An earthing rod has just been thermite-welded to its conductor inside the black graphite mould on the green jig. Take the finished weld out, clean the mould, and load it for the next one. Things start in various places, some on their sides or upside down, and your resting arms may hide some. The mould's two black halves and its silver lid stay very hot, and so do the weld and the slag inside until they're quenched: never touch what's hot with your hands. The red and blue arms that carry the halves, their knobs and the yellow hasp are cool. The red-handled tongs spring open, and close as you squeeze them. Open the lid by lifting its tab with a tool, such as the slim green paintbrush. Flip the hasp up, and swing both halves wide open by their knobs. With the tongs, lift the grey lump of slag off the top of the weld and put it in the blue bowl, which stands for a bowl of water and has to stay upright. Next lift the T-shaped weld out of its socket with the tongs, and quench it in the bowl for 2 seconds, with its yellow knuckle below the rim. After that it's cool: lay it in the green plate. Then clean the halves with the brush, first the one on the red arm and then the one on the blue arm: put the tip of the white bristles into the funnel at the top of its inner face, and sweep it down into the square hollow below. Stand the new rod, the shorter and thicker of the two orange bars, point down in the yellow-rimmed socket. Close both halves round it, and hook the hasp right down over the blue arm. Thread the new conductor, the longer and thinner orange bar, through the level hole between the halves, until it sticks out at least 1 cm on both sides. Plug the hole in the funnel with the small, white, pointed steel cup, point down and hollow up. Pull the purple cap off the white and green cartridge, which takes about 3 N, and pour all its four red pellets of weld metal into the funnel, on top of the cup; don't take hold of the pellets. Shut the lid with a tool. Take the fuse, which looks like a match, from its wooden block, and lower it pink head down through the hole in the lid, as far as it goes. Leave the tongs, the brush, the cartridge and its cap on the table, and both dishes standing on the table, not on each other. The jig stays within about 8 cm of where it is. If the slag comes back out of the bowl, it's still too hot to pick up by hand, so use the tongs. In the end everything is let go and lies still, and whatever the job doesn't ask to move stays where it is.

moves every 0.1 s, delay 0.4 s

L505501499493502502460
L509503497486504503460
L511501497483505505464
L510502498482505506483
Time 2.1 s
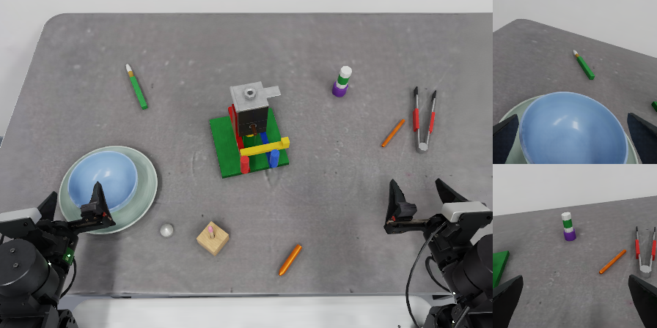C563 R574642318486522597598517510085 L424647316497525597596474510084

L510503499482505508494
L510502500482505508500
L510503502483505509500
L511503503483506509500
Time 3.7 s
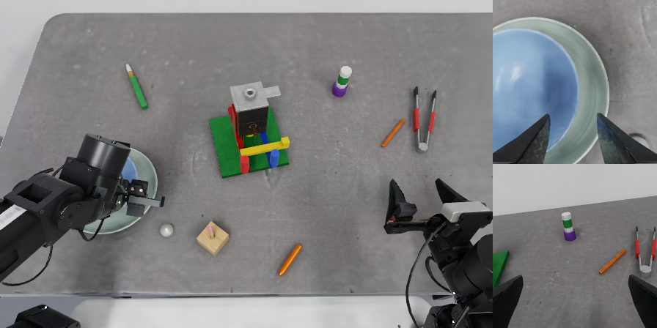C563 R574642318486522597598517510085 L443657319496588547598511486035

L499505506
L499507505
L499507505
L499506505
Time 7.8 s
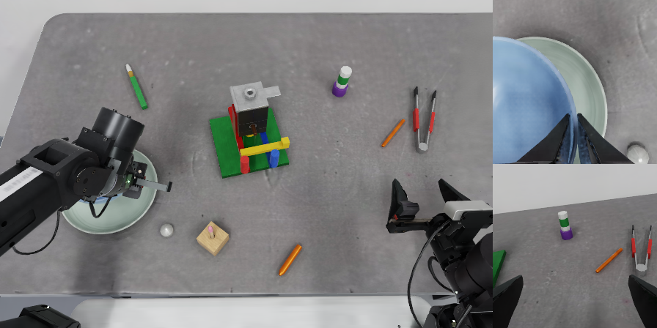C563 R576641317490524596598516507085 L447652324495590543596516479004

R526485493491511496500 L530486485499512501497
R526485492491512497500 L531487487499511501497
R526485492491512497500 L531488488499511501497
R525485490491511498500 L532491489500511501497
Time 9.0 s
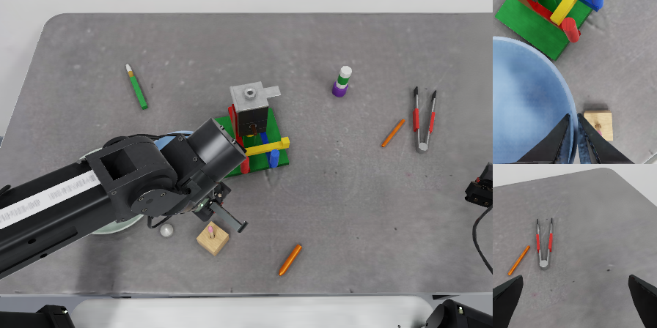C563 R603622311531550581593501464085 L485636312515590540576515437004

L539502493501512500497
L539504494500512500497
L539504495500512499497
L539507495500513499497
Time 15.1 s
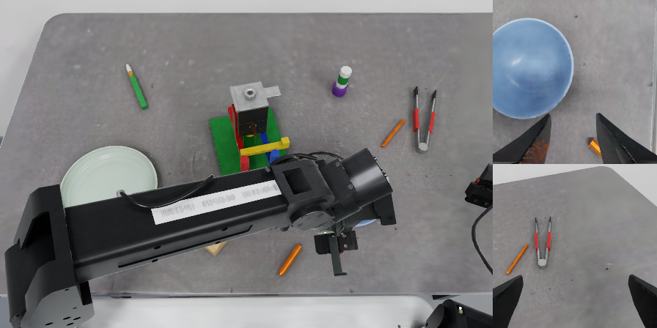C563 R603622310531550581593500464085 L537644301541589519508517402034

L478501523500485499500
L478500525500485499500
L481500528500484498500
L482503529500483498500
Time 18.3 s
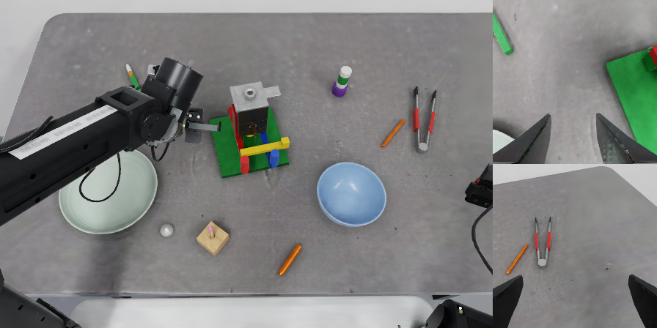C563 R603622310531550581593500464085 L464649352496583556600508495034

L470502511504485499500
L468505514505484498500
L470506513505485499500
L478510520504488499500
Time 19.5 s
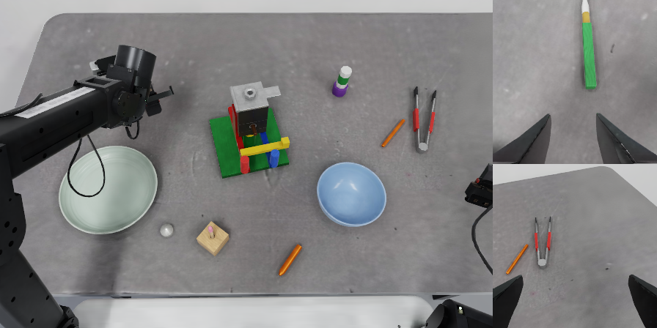C563 R603622310531550581593500464085 L438657370474578557592501540034

L497513517
L497515515
L498512512
L498507510
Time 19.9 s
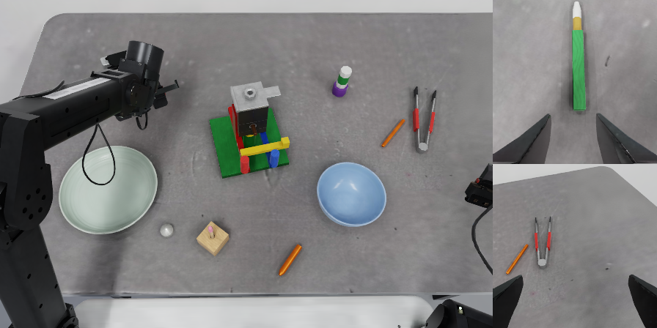C563 R603622310531550581593500464085 L439664379473578556591501542034

L497506508
L497506507
L497506506
L497506506
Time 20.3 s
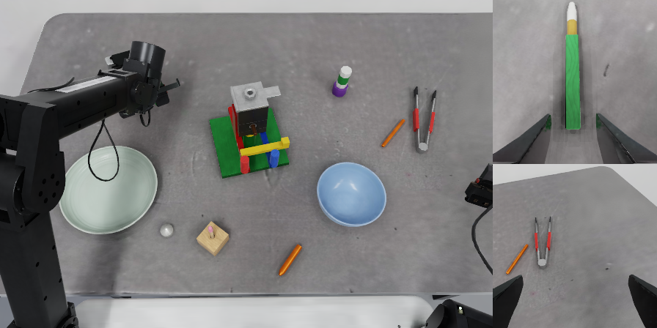C563 R603622310531550581593500464085 L438670383473578556591501542034

L496506506
L497506506
L497505504
L498502503
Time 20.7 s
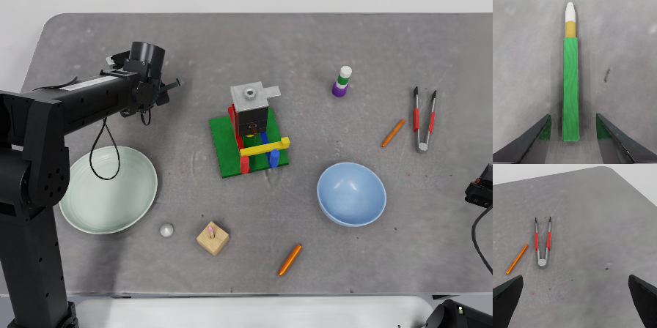C563 R603622310531550581593500464085 L438672385473578557591501542034

L498500502
hold
hold
hold
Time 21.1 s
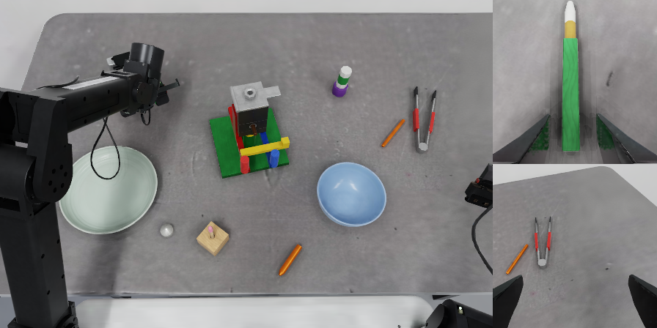C563 R603622310531550581593500464085 L437674387473578557591501542034

hold
hold
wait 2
L499504502
L498506504
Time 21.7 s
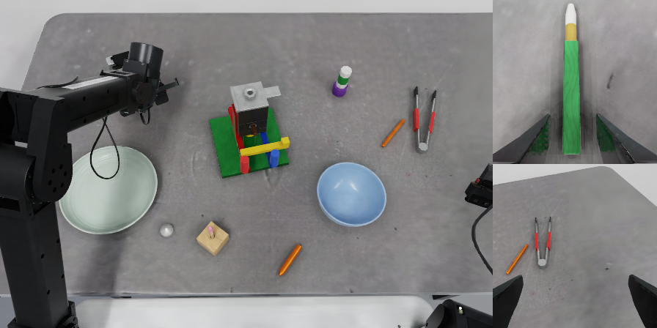C563 R603622310531550581593500464085 L437674387473578557591501542034

L497508505
L497507506
L498504505
L500501502
L500500500500500500466
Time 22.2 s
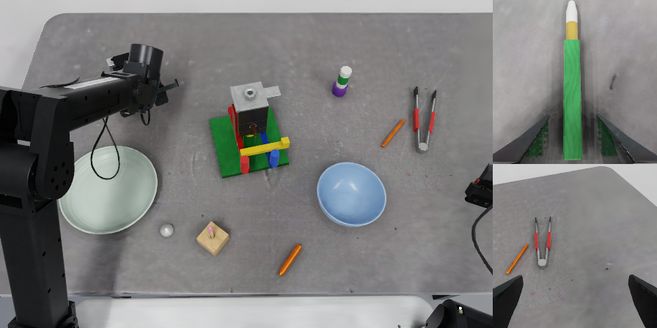C563 R603622310531550581593500464085 L436675388473578557591501542034

L501500500500500500466
L501500500500500500481
L501500500500500500488
L501500500500500500487
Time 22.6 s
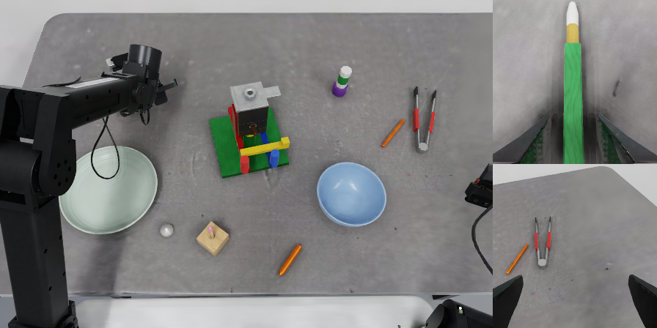C563 R603622310531550581593500464085 L435677389473577557591501542027

L501500500500500500487
L501487499
L501473499
L511461497501501499490
L521456495502502498490
L536462487500504496490
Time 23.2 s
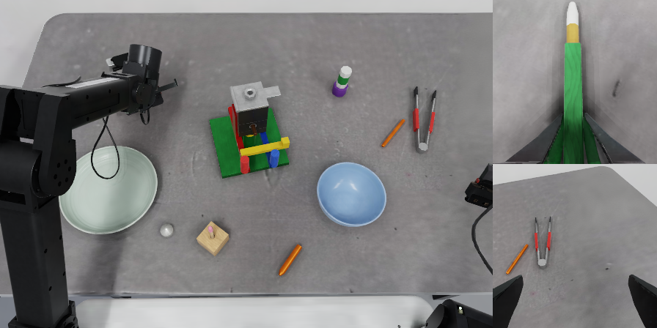C563 R603622310531550581593500464085 L435677389473578557591501542013

L544467482499504495490
L548469478499504494490
L547468475500504494490
L543467472500504494490
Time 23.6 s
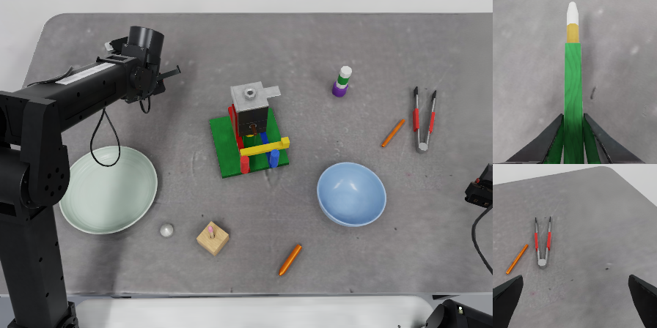C563 R603622310531550581593500464085 L441663389475577559592499540014

L542467471500504494490
L540467468499504494490
L538468465499504494490
L535468462498504494490
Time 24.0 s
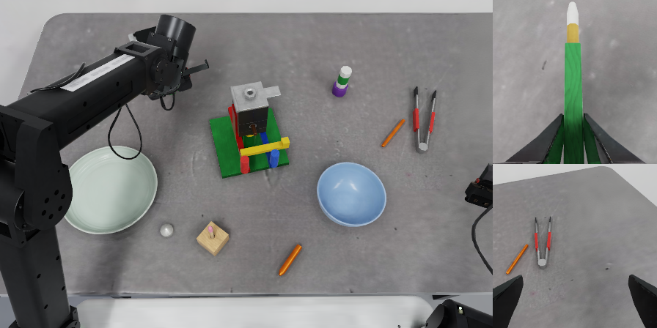C563 R603622310531550581593500464085 L459652381485579560594493533014

L533468460498504494490
L525472463498503495490
L519476467499502495490
L515479471499501496490
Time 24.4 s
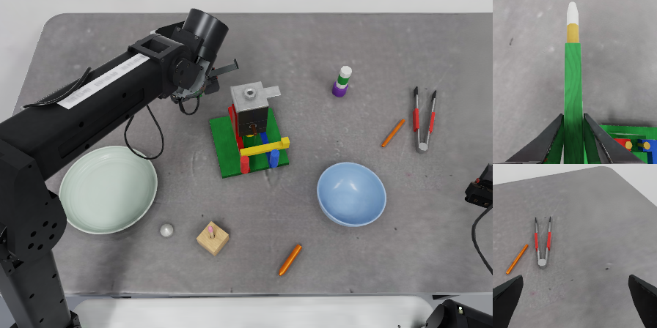C563 R603622310531550581593500464085 L476640369495580560595486527014

L509486480
L508485479499501498490
L509482474498502497490
L513477468499503496490
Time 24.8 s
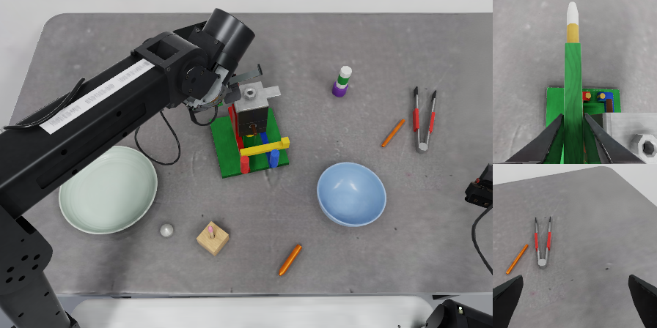C563 R603622310531550581593500464085 L486630356503581559596481522014

L508484478499502497490
L505486478499501498490
L504484473498501498490
L507478466498503497490
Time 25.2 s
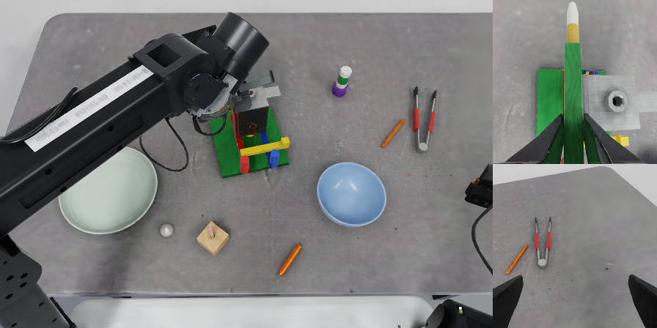C563 R603622310531550581593500464085 L491625348507582557596478519014

L503483477499502497490
L501486476499501498490
L500485471498502498490
L501481464498503497490
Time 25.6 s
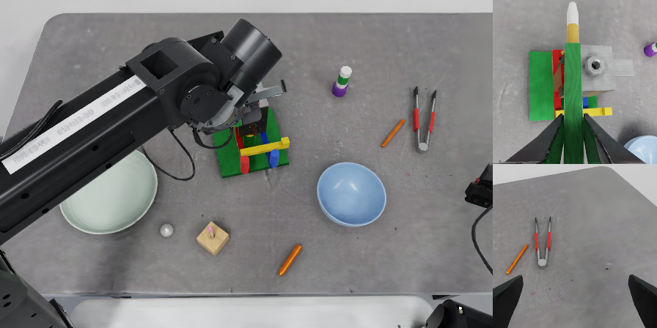C563 R603622310531550581593500464085 L495619338512583555595475516014

L499485477
L501493475496501499490
L502497468494502500490
L504497459492503500490
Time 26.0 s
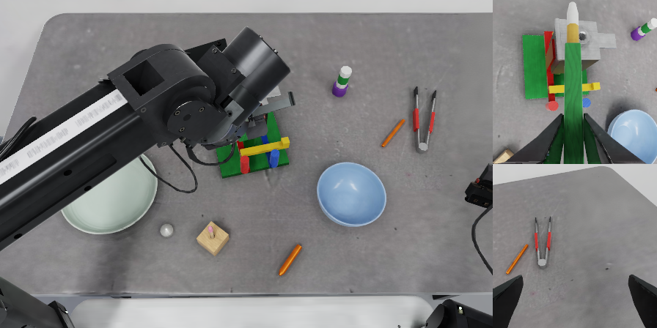C563 R603622310531550581593500464085 L497613328517583553595472513014

L500496474495501500490
L502504476494501501490
L506511472491501502490
L510515465488502503490
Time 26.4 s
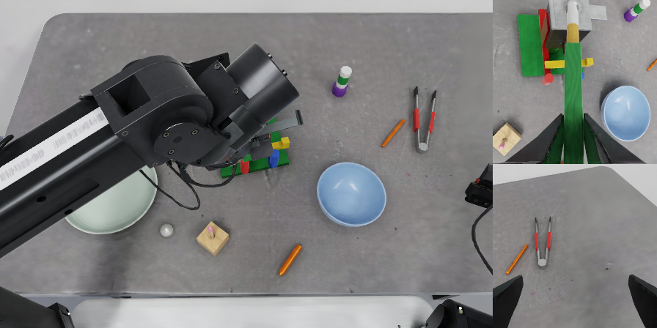C563 R603622310531550581593500464085 L500611317520585548595471511014

L505510477492501503490
L503511479493500504490
L505515475491500505490
L507521468488501506490
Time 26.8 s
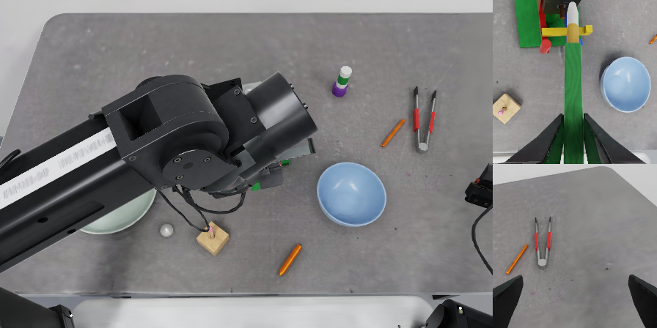C563 R603622310531550581593500464085 L503613306521590538596473511014

L503514478492500505490
L502515480494499506490
L502520478494499509490
L504525473492499511490
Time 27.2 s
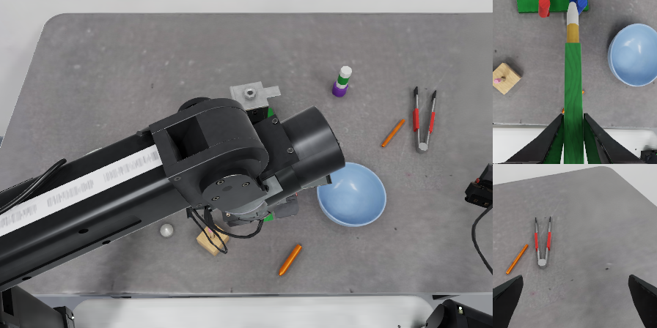C563 R603622310531550581593500464085 L507619297517595527597479512014

L506523494500500509490
L508519516508501506490
L509516530513501504490
L507512536516501504490
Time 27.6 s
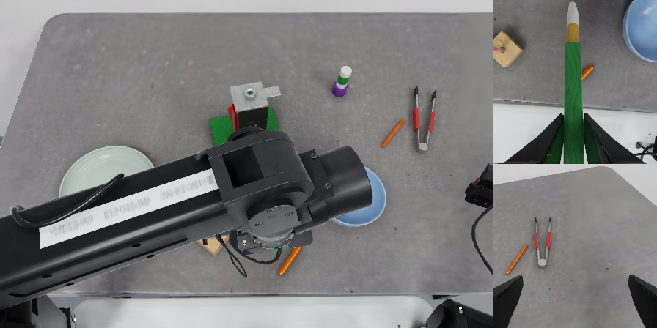C563 R603622310531550581593500464085 L510627289509598518598489513014

L504507540517501504490
L502504540516502503490
L500503541516501504490
L499502539516501504490
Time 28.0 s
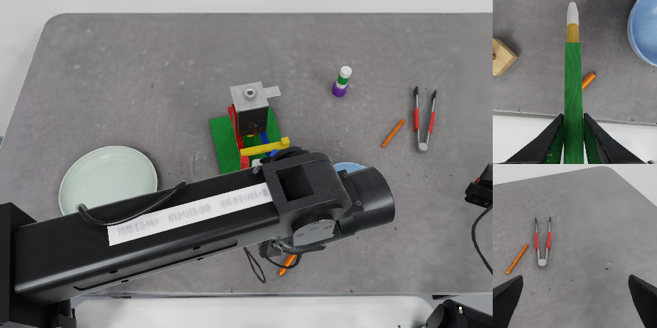C563 R603622310531550581593500464085 L515635293502597525599494512014

L498501535515500504490
L498499524511500503490
L497498520509500504490
L495498519508500504490
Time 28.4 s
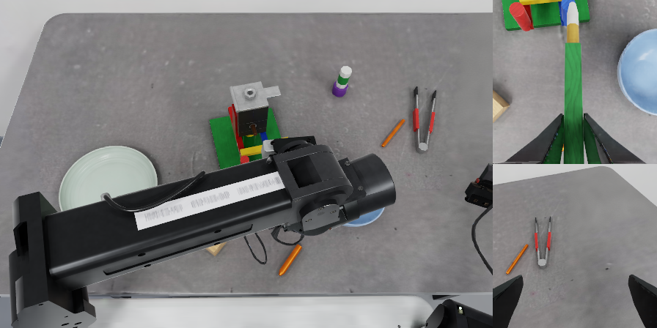C563 R603622310531550581593500464085 L517637307500591542599495509014

L494498519508499504490
L495497516508499503490
L495499513506499503490
L495498512505499503490
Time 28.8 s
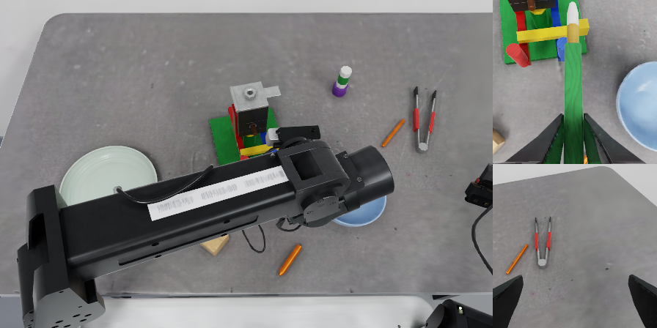C563 R603622310531550581593500464085 L517638316498585553600497508014

L495498511505499503490
L496498511506499503490
L496498511506499503490
L495498508504499503490
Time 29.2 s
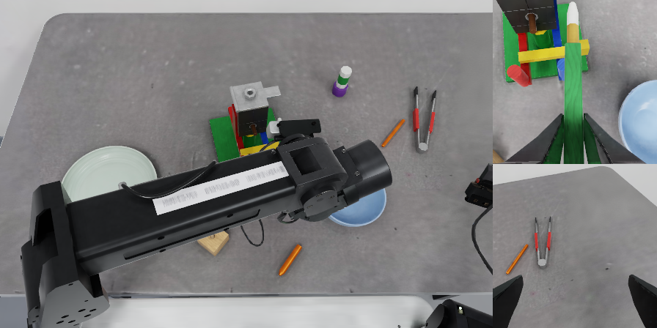C563 R603622310531550581593500464085 L517638321496581558600498508014

L495498505503500502490
L495498503
L495497503
L495496503
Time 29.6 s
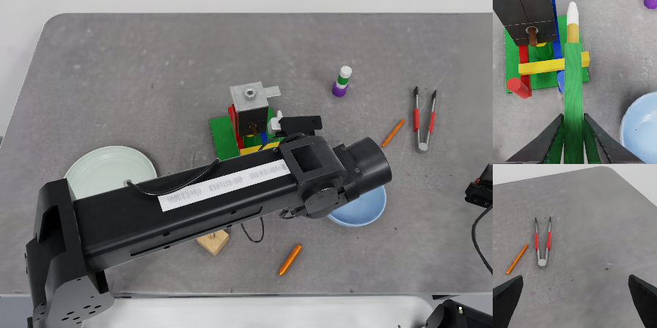C563 R603622310531550581593500464085 L517638323495578562600499509014

L495496503
L495496503
L495496503
L495496503
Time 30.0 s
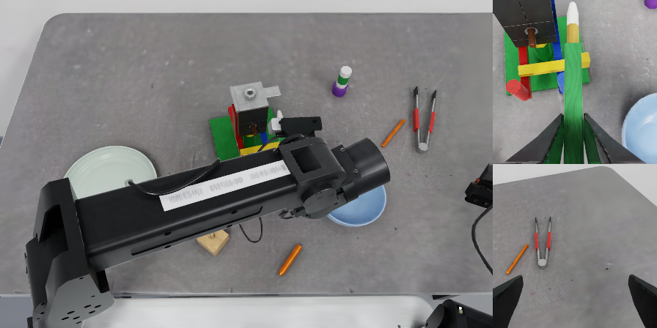C563 R603622310531550581593500464085 L517638324495578562600500508014

L495496502
L495496502
L496497502
L496498501
L496498501
L496497501
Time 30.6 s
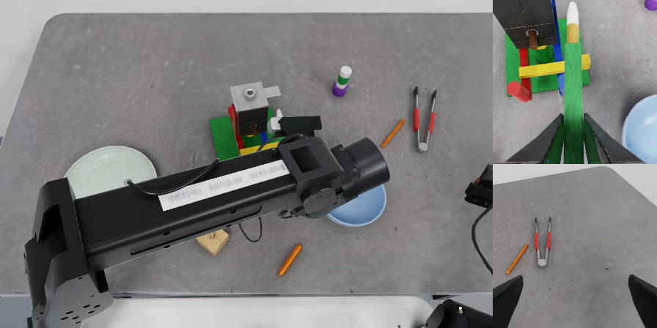C563 R603622310531550581593500464085 L517638324495578563600500508014

L497497502
L497497501
L497497501
L497497502
L497497501
L497497501
L495497512500499501490
L494496523
L494497529499499500490
L496498528498500500490
L499488516
L498478506
L495474498
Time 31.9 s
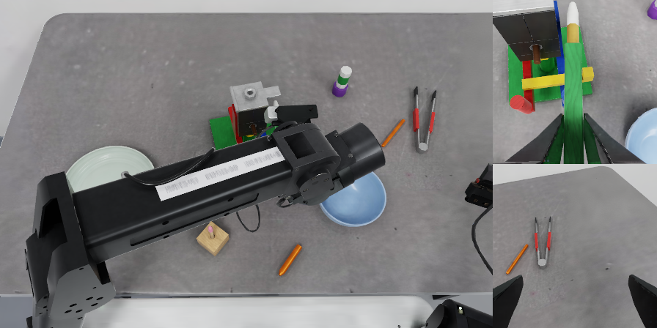C563 R603622310531550581593500464085 L515637330494577563600500510014

L492474497
L488476496
L484476496
L480477495
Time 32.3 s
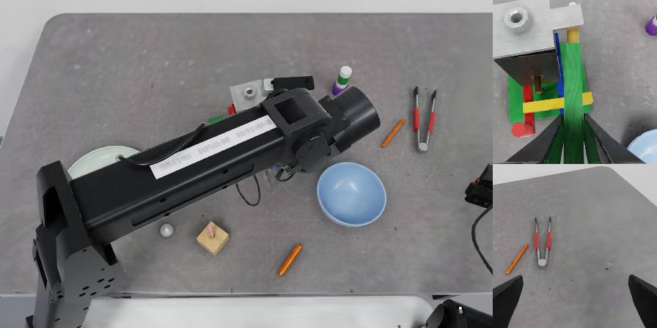C563 R603622310531550581593500464085 L514631336495578562600499510014

L478477495
L475481495
L473485494
L472490494
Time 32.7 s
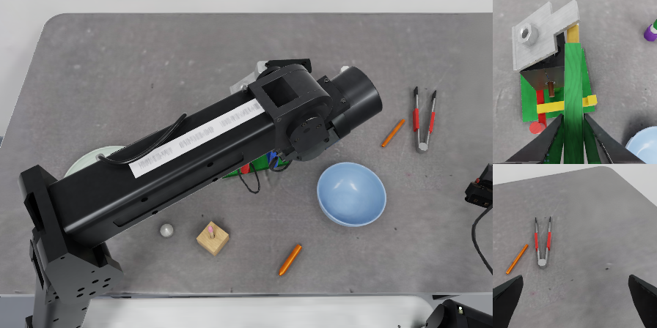C563 R603622310531550581593500464085 L511622335495579562600500509014

L471493493
L472497493
L473500494
L485501482
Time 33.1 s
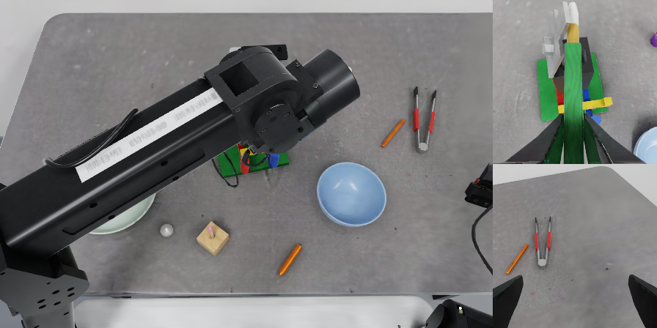C563 R603622310531550581593500464085 L502615333494578562600500509014

L497500469
L501499473
L498492475
L497484473
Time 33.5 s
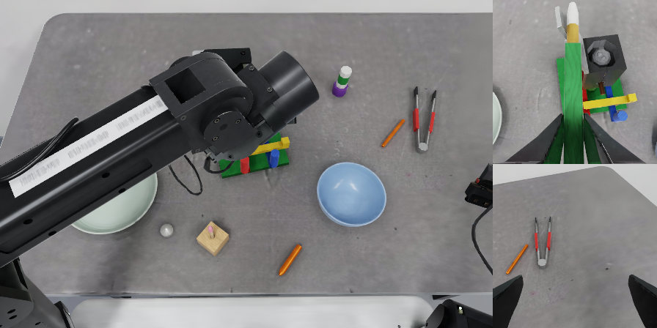C563 R603622310531550581593500464085 L492615330494579562600501510014

L498486479
L508495492498497500490
L521501500496496500490
L527514499495497500490
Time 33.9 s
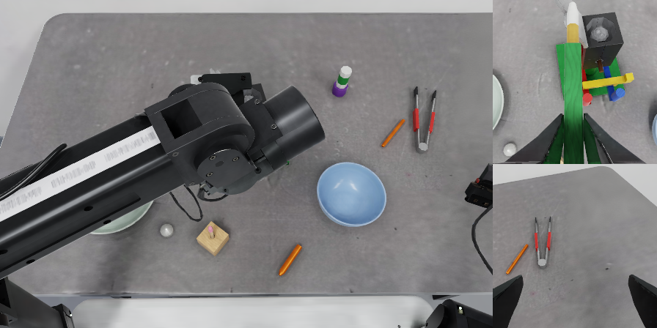C563 R603622310531550581593500464085 L493614321495579561600500508014

L525524496494497500490
L522525497495497499490
L522526497495497499490
L524526497496497498490
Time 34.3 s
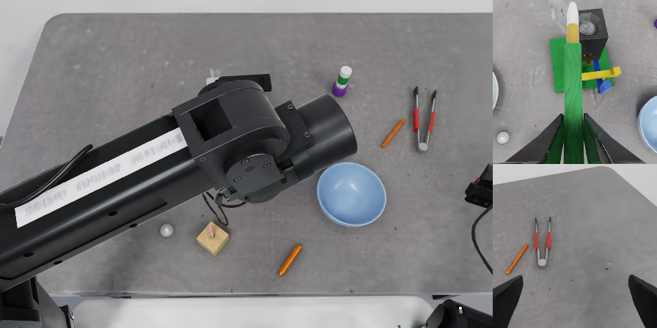C563 R603622310531550581593500464085 L500612317494580559599499511014

L523527496496497499490
L522528495495496499490
L521529495495496499490
L520529494496496499490
